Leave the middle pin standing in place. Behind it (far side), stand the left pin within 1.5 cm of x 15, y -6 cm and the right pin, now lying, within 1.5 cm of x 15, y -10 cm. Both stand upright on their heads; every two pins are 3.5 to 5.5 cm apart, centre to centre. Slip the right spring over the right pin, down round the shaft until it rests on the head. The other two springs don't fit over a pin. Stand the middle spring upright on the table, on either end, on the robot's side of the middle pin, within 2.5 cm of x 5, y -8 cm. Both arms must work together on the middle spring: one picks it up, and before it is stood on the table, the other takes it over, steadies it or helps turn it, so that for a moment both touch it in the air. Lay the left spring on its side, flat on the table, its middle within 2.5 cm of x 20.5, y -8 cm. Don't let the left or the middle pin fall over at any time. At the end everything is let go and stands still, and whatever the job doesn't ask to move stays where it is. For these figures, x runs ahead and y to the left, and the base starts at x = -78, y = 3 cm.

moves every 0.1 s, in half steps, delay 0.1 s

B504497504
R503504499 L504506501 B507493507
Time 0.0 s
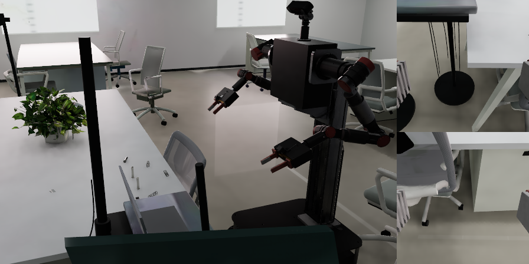C520 R519663790428562469464505593070e625643849 L567661598412536468466499594071e698649646 E500545

R503504499 L504508501 B511490509
R504504500 L502506501 B513488511
R503504499 L502504501 B514487512
L502504501 B514487513
B514487513
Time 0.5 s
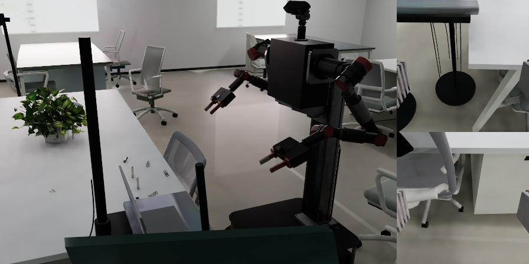C520 R513663789429562467462505592070e618643850 L566661598413536466463499593071e696649649 E500545

B514487513
B514487512
B514487512
B514487512
B514488513
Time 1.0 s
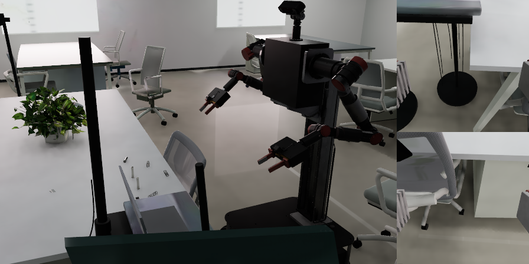C520 R505663787430562465459505591070e609643852 L564661598414536464461499592071e693649653 E500545

B514488513
B514488513
B513487513
B513487513
B513487513
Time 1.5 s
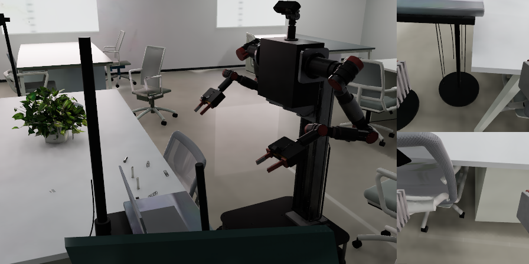C520 R498663785431562463456505590070e600643853 L563662598415536461458499591071e689649657 E500545

B514487513
B514487512
B514487512
B514487512
B514487513
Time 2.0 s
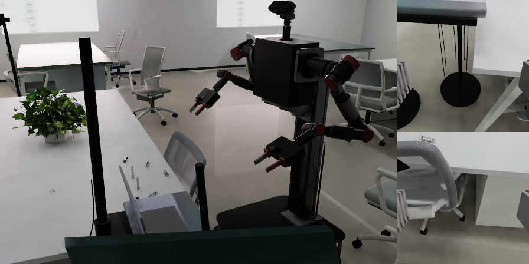C520 R491663783432562461454505588070e591643854 L561662598416536458455499589071e686649660 E500545

B514487513
B514487513
B514487512
B513488512
B513488512
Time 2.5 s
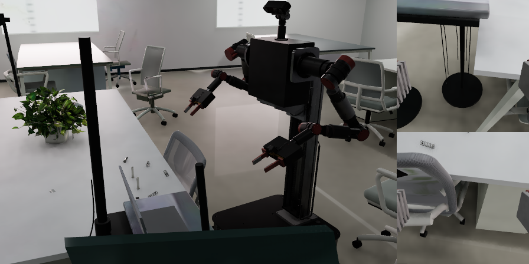C520 R484663781433562459451505587070e581643855 L559662598418536456452499588071e682649664 E500545

B513488513
B514487513
B514487513
B514487513
B514487513
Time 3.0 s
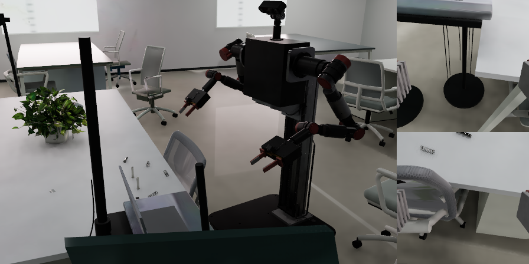C520 R476663778435562457448505585070e571643855 L558662598419536453450499586071e679649668 E500545

B514487512
B513487512
B513487512
B513487512
B514487513
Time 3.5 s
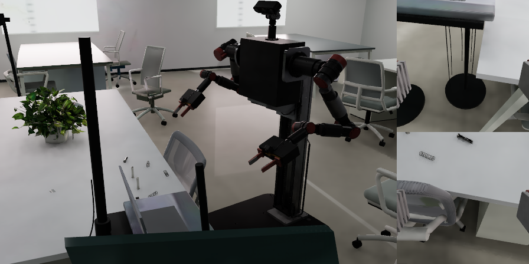C520 R469663775436562455446505584070e562643855 L556662598420536451447499585071e675649671 E500545

B514487513
B514487513
B514487513
B514487512
B513487512
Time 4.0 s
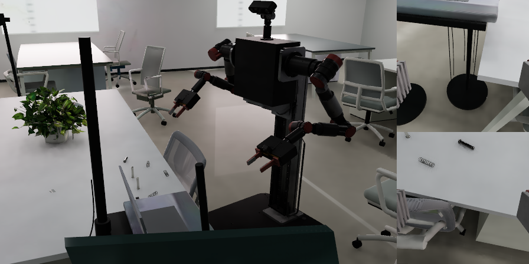C520 R463663773437562453443505582070e553643855 L555662597422536449445499583071e671649674 E500545

B513488512
B513488512
B514488513
B514487513
B514487513
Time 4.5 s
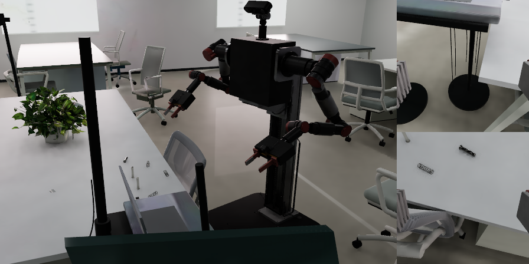C520 R456663769439562451441505581070e544643854 L553662597423536446442499582071e667649677 E500545

B514487513
B513487513
B513487513
B513487512
B513487512
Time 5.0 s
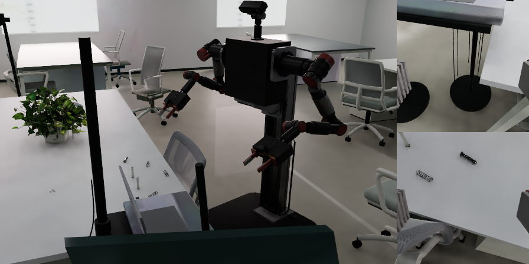C520 R449663766440562449438505579070e534643854 L551662597425536444440499580071e663649681 E500545

B514487512
B514487512
B514487513
B514487513
B513487513
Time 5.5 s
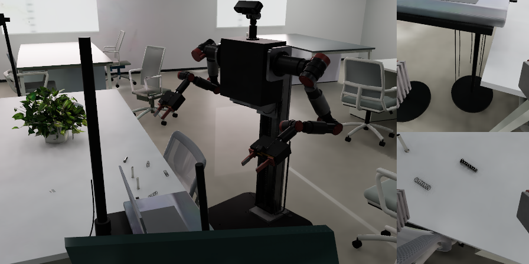C520 R443663763442562448436505577070e526643853 L550662596427536442437499578071e659649683 E500545

B513487513
B513487512
B513487512
B514487512
B514487512
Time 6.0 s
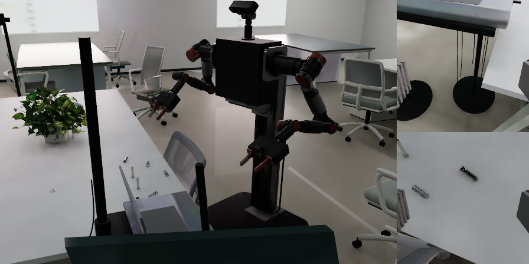C520 R436663759443562446434505575070e516643851 L548662596429536440435499576071e655649686 E500545

B514488513
B514487513
B513487513
B513487513
B513487513
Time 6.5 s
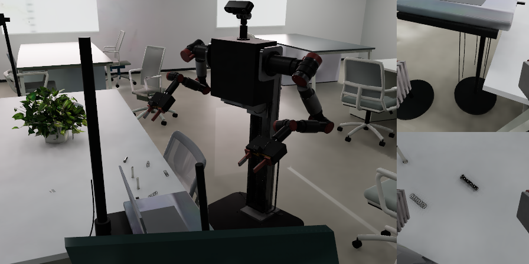C520 R429663754445562444431505573070e507643850 L547662595431536437433499574071e651649688 E500545

B510491509
B506494505
hold
hold
hold
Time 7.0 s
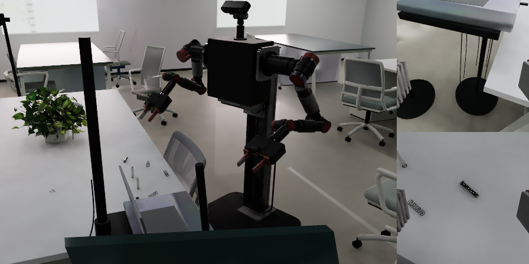C520 R427663752446562443430505572070e502645846 L546662595431536437432499573071e649649690 E500545

hold
R503504489
R505508477500498500500
R512516450501494499500
R514524428501494499500
R518530401501492501500
R523534384503490500500
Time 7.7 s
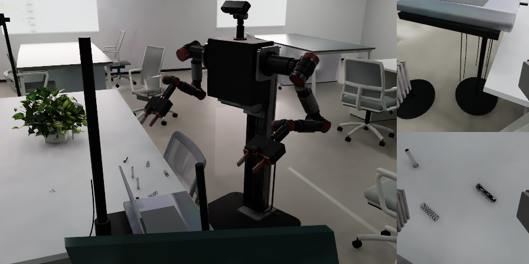C520 R431669734450564442427505568070e501651831 L546662595431536437432499573071e649649690 E500545

R527536374501488499500
R526536372503488500500
R526536372503488500500
R526534372501488499500
R526534372503488500500
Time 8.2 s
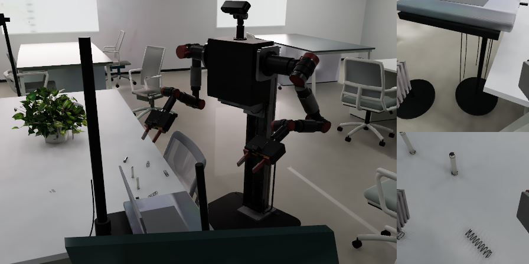C520 R437679704457566439421504561070e499657807 L546662595431536437432499573071e649649690 E500545

R526532372503488500500
R526530372503490500500
R526530372503490500500
R527528371503488500500
R527528371501488501500
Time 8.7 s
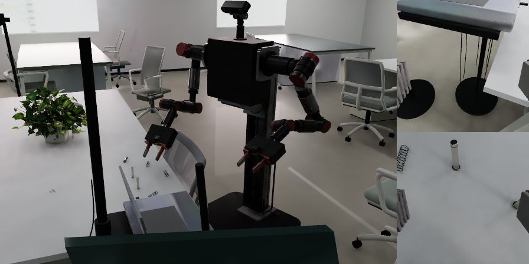C520 R445690667464568437414502551070e494653779 L546662595431536437432499573071e649649690 E500545

R526526375501488501500
R526532386504488498500
R520520398503490500500
R518514412501492501500
R511520439
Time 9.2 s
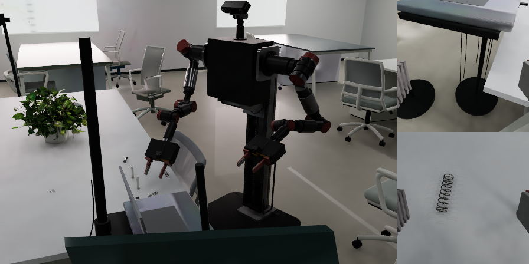C520 R450696642469570436410501544070e488646761 L546662595431536437432499573071e649649690 E500545

R506528462
R502524480
R500516492
R500510500
hold
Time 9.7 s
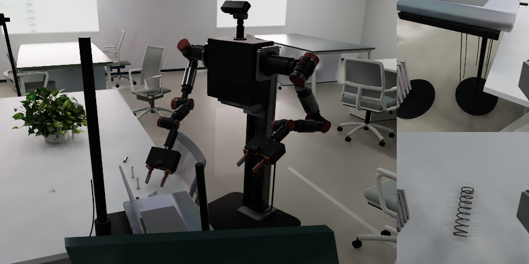C520 R451701637469569435410501544070e485641754 L546662595431536437432499573071e649649690 E500545

hold
hold
R498510496500498500465
R494520492500498500465
R491534489500500500474
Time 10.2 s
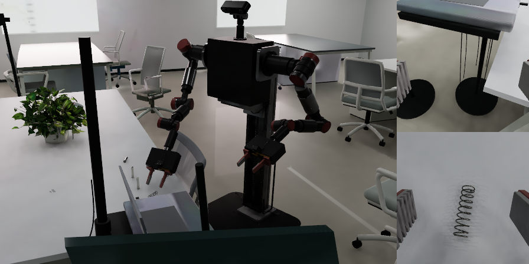C520 R450704636469570435410500543048e484640753 L546662595431536437432499573071e649649690 E500545

R488540483500500500486
R493532487500498500495
R496522493
R500520500
R499516499
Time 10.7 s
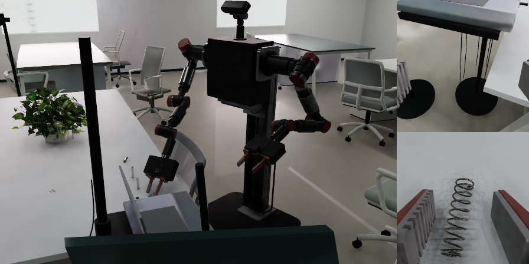C520 R448712634470570435409501543036e480637749 L546662595431536437432499573071e649649690 E500545

R501510499500500500473
R500502500500500500473
R500500500500500500483
R500500500500500500494
R500500500500500500495
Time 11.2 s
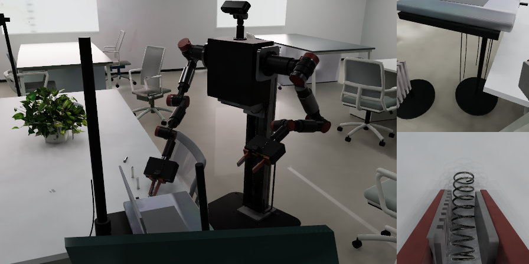C520 R448713634470570435410501543014e480636748 L546662595431536437432499573071e649649690 E500545

R500502500500500500495
R500490500500500500504
R500478500
R493456504
R489436509500496500500
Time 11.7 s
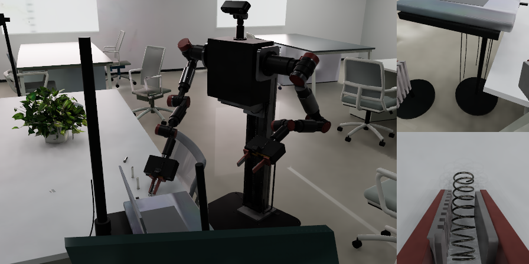C520 R448705634470570435409500541014e479639751 L546662595431536437432499573071e649649690 E500545

R476432519500492500500
R464434529501490499500
R443460542501484499500
R429486551500478500500
R411500564499474499500
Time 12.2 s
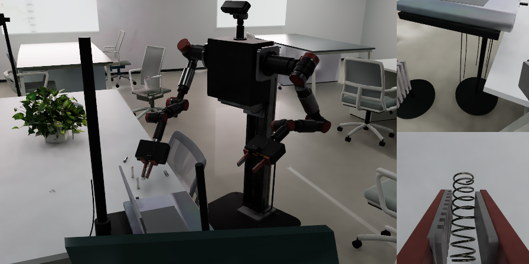C520 R434694644481570431403499525014e471644761 L546662595431536437432499573071e649649690 E500545

R401500568499470499500
R395502574500472497500
R395502574501472499500
R405500564500472500500
R413498558499476499500
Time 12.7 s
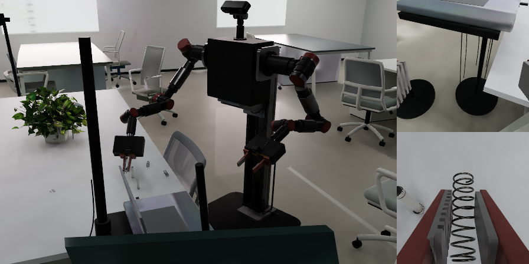C520 R411695661500570429400499499014e453643770 L546662595431536437432499573071e649649690 E500545

R429518548500482500500
R446538536500486500500
R465552522499492499500
R478558512499496499500
R487552507
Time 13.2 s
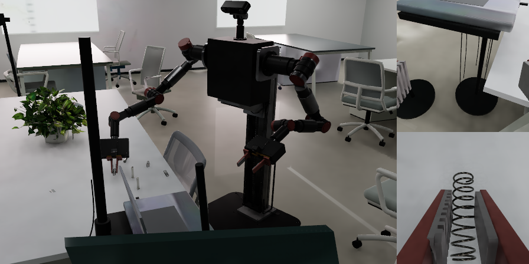C520 R398707671509570430401500487014e440635769 L546662595431536437432499573071e649649690 E500545

R492540503501498499500
R494528500
R499516499
R499510499
R500508500
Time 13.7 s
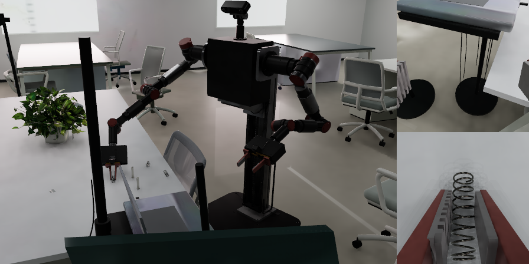C520 R397713672510571430401500486014e437629765 L546662595431536437432499573071e648649690 E500545

R500504500500502500514e500500500
R500502500500500500514
R501504501500500500507
hold
hold
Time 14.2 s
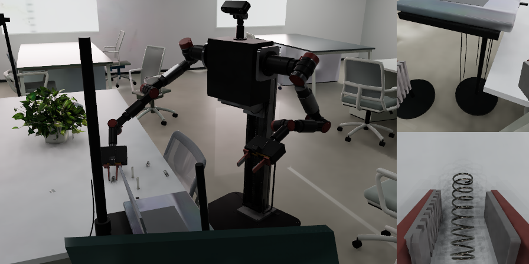C520 R396713671510570429401500486027e436628765 L546662595431536437432499573071e649649690 E500545

hold
hold
R500488500
R500476500
R501454501
R501434501
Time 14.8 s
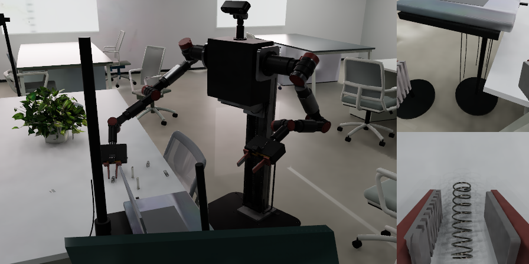C520 R397705670510570429401501487027e441634769 L546662595431536437432499573071e649649690 E500545

R502442510504512501529
R499454518507526501529
R505482535516542501520
R502498544520556500507
R504506554523566497500
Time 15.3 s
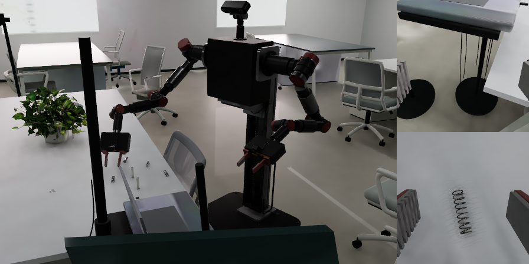C520 R396697677489577437402502519056e449643775 L546662595431536437432499573071e648649690 E500545

R504502559524574495500
R501504562524578490500
R504502559522578485500
R505498555518576484500
R505496555515578481500
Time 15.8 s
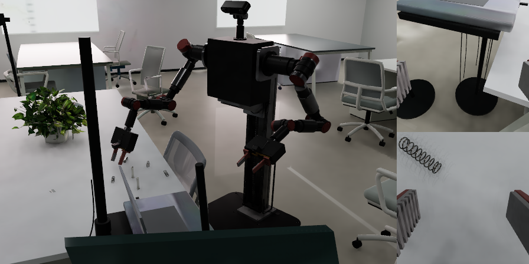C520 R398698693465590474441501581056e458646771 L546662595431536437432499573071e648649690 E500545

R507500556511578477500
R507500556509578476500
R505500558505580474500
R507498556501580473500
R505500558497580475500
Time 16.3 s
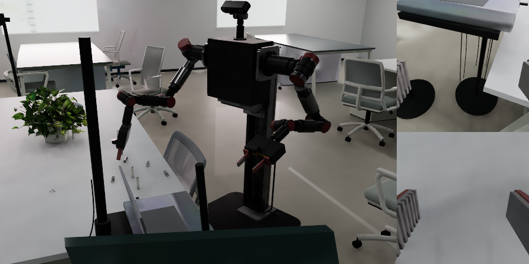C520 R400697709482598502521502598056e457640761 L546662595431536437432499573071e648649690 E500545

R505500555492578476500
R504500556488578478500
R504500556485580478500
R505502558483580481500
R505504555481576485500
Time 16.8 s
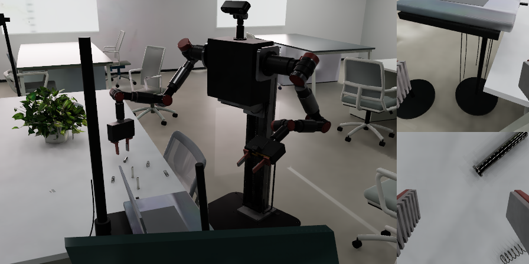C520 R400697723501600497579501562056e456640764 L546662595431536437432499573071e648649690 E500545

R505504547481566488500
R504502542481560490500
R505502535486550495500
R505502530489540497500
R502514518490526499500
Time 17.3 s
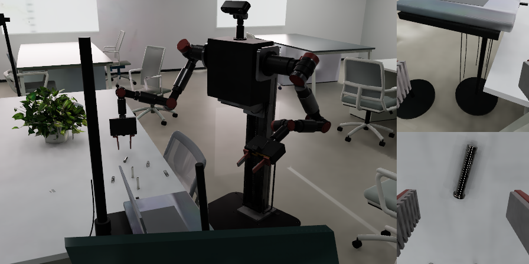C520 R400698734502598479599501512056e462646770 L546662595431536437432499573071e648649690 E500545

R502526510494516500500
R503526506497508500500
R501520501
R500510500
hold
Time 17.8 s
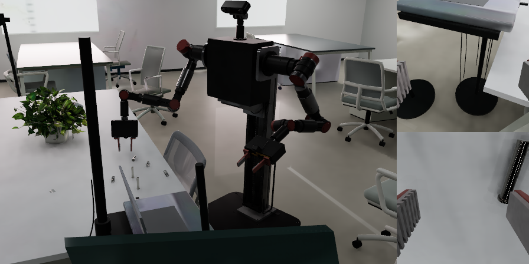C520 R400702735500597477600501506056e466648771 L546662595431536437432499573071e648649690 E500545

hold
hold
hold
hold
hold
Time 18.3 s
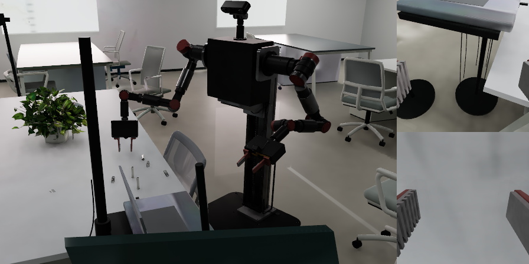C520 R400702735500597477600501506056e466648771 L546662595431536437432499573071e648649690 E500545

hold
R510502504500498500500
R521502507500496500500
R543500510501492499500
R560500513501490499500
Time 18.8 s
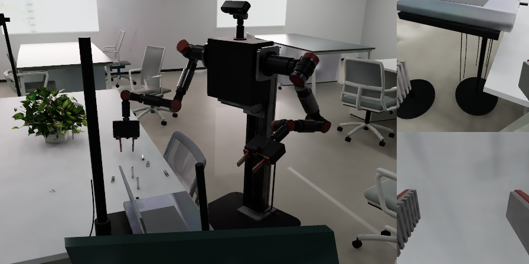C520 R405702736501597477600501509056e469649772 L546662595431536437432499573071e648649690 E500545

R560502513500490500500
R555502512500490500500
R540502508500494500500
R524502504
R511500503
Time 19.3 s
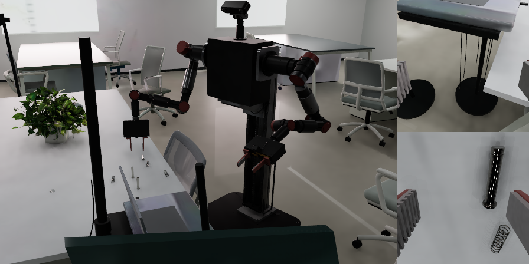C520 R417703739503597477599501515056e478652775 L546662595431536437432499573071e648649690 E500545

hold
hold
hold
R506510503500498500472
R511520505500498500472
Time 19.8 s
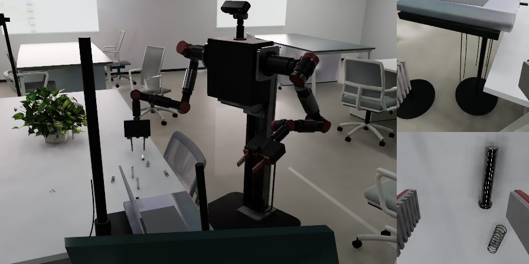C520 R417703739503597477599501516047e481652776 L546662595431536437432499573071e648649690 E500545

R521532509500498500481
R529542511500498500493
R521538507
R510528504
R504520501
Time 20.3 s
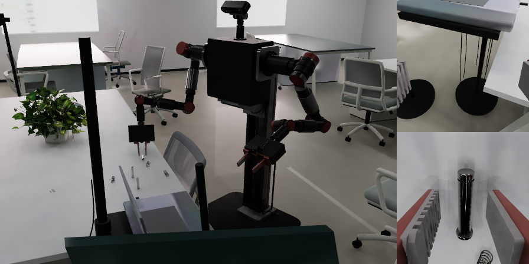C520 R422711741502597477598502517029e486653778 L546662595431536437432499573071e648649690 E500545

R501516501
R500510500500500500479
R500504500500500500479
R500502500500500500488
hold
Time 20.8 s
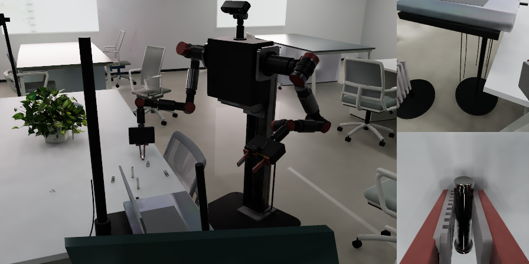C520 R422714741502597477598501517010e486653779 L546662595431536437432499573071e648649690 E500545

hold
hold
R500488500
R500478500
R500462497503496500500
R498450496503492500500
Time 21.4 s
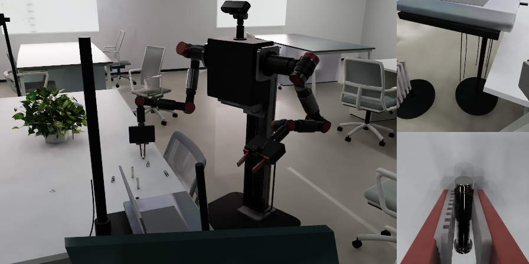C520 R423708740504597478598500520010e484653777 L546662595431536437432499573071e648649690 E500545

R496464490510476504500
R493484485519462507500
R490490479526446511500
R487490476529434516500
R485488472529428522500
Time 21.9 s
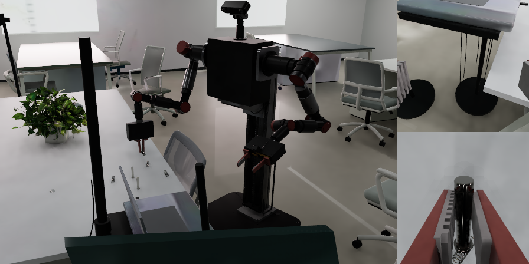C520 R422704736501600497582501557010e478652775 L546662595431536437432499573071e648649690 E500545

R485488469527426526500
R485490469523426531500
R485490469518426534500
R487490468512426537500
R487490468509426537500
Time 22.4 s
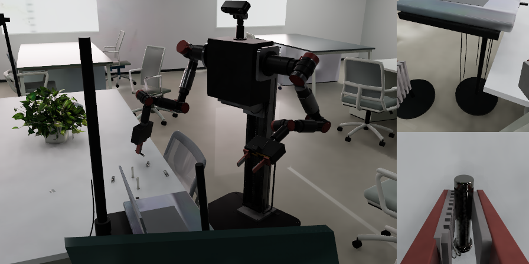C520 R418701726464593505517501599010e477654782 L546662595431536437432499573071e648649690 E500545

R487490468504426537500
R487490468498424537500
R489492468492424537500
R489490468487426537500
R491490469482426533500
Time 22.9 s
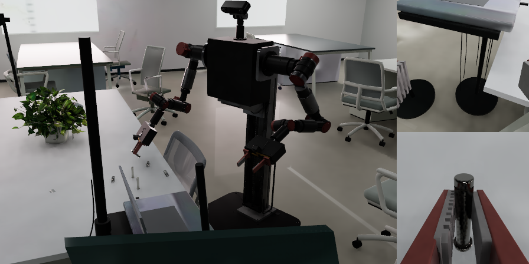C520 R415698717444575464447501585010e473656808 L546662595431536437432499573071e648649690 E500545

R491492469478424529500e429474649
R491492466472426526500e401452641
R488492463468426525500
R481494445465432519500
R472498431464438515500
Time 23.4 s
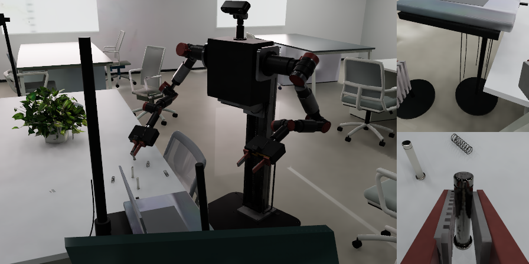C520 R415697704472547416405502532010e450645830 L546662595431536437432499573071e649649690 E500545

R467496424466460515500
R461500457478472509500e407444444
R473498450480464509500e463486437 Le500500500
R486504437480460506500e496518424
R492514431482460505500e512534401
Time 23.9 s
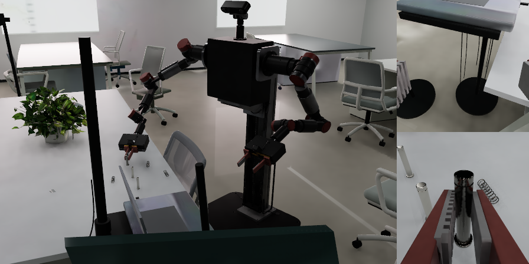C520 R409696691491528404401502510010e430635821 L546662595431536436432499573071e649649690 E500545

R503522448487470502500e522536410
R502520466490484499500
R503518483494494500500
R503518494
R501512499
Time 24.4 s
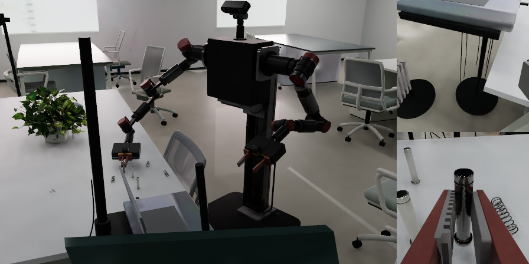C520 R408701683505521402400500495010e433641805 L546662595432536436432499573071e649649690 E500545

R500504500e511508497
Re508506500
hold
hold
hold
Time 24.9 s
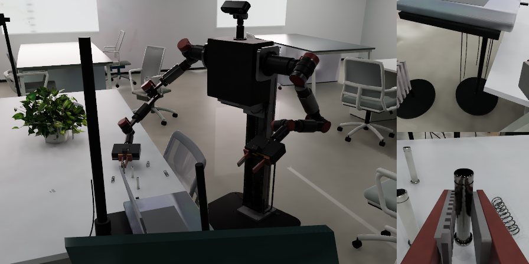C520 R408702683504521402400500496010e435642804 L546662595432536436432499573071e649649690 E500545

hold
hold
R500510500
R501520501
R501520501
R501518501
